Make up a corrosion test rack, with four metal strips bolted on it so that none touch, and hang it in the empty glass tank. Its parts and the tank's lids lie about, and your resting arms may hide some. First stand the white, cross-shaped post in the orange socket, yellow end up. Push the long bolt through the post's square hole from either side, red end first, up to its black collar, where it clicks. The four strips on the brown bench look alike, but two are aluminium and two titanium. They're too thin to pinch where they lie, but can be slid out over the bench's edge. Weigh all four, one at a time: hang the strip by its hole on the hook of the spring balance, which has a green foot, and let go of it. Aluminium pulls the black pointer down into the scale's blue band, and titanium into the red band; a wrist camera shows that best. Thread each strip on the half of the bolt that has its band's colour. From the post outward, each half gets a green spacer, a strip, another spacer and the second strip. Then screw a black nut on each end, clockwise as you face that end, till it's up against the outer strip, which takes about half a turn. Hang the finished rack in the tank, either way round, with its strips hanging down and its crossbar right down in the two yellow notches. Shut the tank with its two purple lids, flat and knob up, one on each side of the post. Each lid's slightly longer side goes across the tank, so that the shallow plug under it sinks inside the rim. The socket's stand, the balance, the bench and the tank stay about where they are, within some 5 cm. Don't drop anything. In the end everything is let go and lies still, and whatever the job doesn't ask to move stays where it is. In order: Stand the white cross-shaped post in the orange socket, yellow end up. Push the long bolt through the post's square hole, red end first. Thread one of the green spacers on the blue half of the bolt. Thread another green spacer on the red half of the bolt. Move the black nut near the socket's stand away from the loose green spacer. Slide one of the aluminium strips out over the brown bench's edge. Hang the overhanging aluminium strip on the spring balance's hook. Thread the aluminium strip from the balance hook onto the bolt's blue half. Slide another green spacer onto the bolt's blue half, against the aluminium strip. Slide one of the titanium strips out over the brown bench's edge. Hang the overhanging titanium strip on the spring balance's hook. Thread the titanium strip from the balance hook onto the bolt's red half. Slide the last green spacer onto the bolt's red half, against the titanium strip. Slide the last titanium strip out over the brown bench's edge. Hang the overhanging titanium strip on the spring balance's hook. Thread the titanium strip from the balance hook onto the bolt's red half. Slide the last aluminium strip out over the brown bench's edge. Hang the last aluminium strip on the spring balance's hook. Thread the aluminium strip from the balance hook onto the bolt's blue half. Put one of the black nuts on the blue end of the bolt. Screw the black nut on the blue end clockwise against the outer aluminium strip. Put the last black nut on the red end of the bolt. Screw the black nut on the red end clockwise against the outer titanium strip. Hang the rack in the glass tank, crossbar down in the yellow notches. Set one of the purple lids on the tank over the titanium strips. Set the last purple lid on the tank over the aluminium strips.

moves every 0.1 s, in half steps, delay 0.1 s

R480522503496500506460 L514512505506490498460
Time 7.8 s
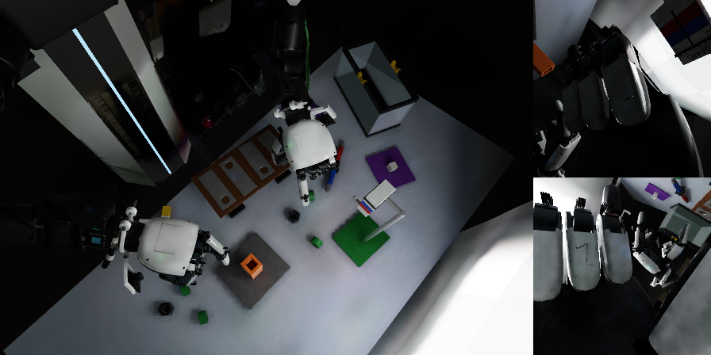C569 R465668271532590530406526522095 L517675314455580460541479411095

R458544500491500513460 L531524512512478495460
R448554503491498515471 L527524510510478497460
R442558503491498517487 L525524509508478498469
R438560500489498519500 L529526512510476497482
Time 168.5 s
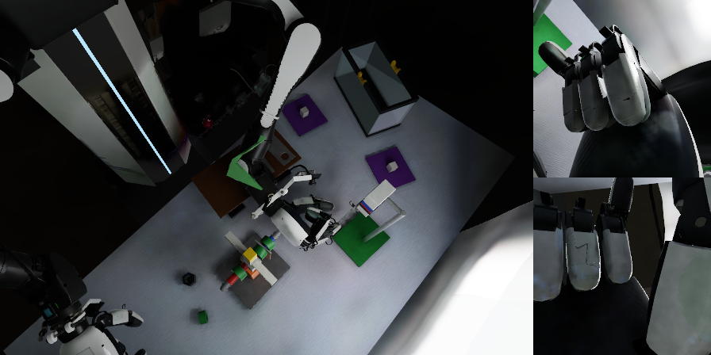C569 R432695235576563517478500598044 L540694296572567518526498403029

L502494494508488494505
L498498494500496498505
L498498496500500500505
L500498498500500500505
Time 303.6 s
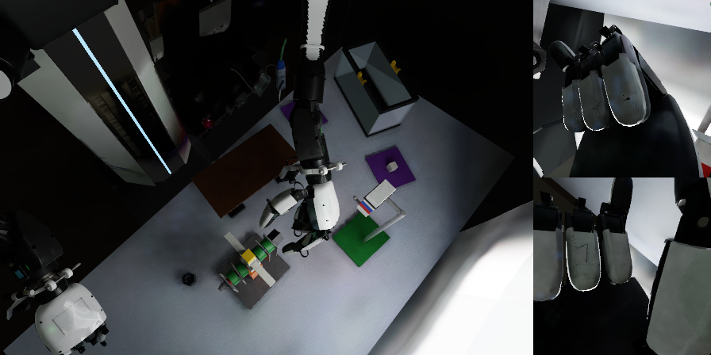C569 R408681243508599507440499580046 L505671281425506434563535431052

L500500496500502498476
L500500498500502500476
L498500498500502500484
L498500498500500500494
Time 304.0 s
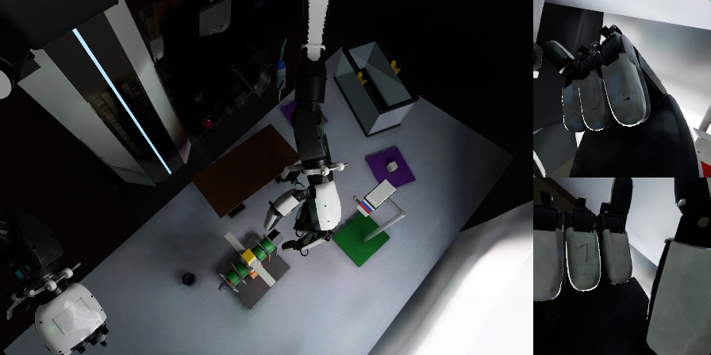C569 R408681243508599507440499580046 L506670281424507435563534430034

hold
hold
hold
L498500500500500500484
L500500500500500500484
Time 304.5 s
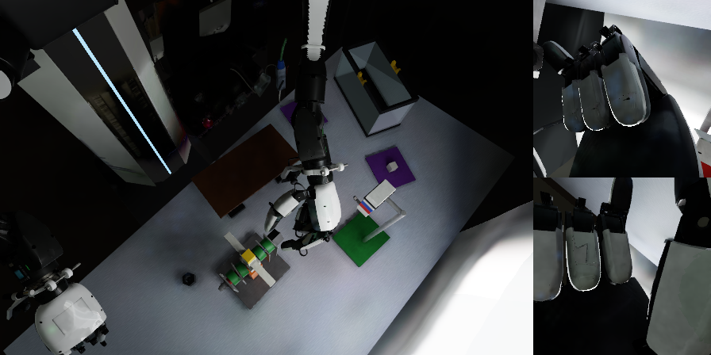C569 R408681243508599507440499580046 L506670281424507435563534430029

L500500500500500500490
L500500500500500500491
L500500500500500500491
L496500500496500496490
L494500498489502491490
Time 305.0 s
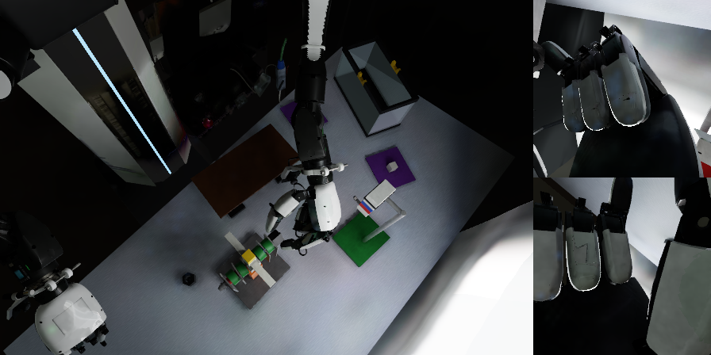C569 R408681243508599507440499580046 L506670281424507435563533430028

L492502500483502485490
L492504500479502481490
L494504500472500474490
L494504500466500468490
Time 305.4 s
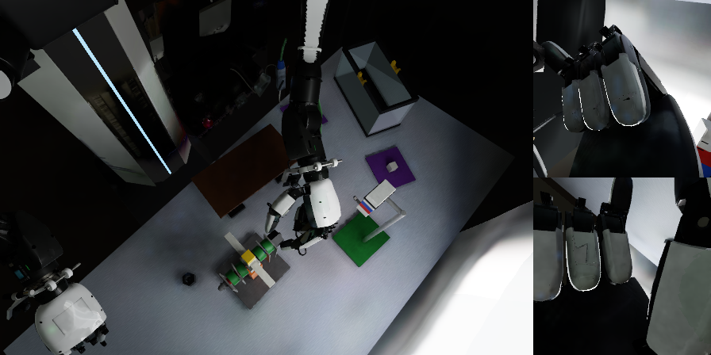C569 R408681243508599507440499580046 L506670281425508435566513426028

L496502500462498468490
L498502500460498466490
L498500500468498474490
L498502500475500481490
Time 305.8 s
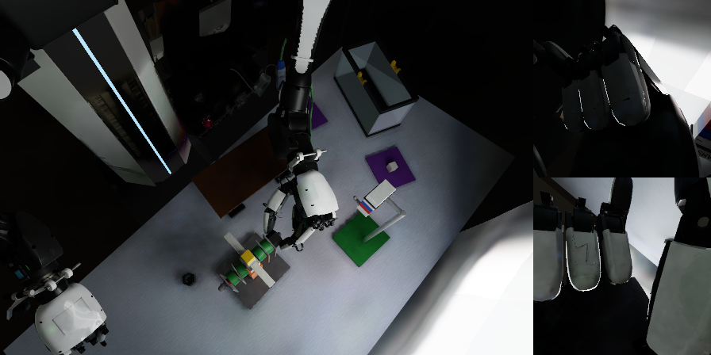C569 R408681243508599507440499580046 L505670281427508433566483427028

L502504500479500481490
L504502500479498481490
L502502500470498474490
L502502500460498466490
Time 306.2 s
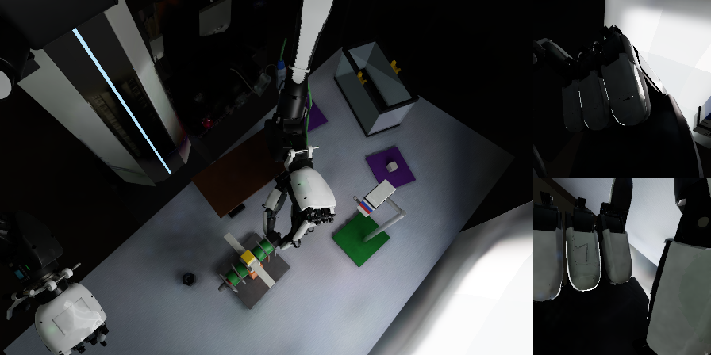C569 R408681243508599507440499580046 L505670281428507431562462431028

L502502498456500464490
L500502498456500464490
L502504498473498478534
L500504498490498495534
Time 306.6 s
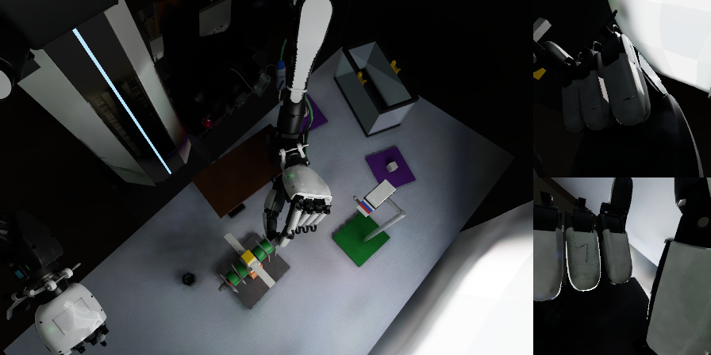C569 R408681243508599507440499580046 L505670281429505430549432446030

L500504500500500500524
L502502500500500500515
L502502502500500498510
L502502502502500498507
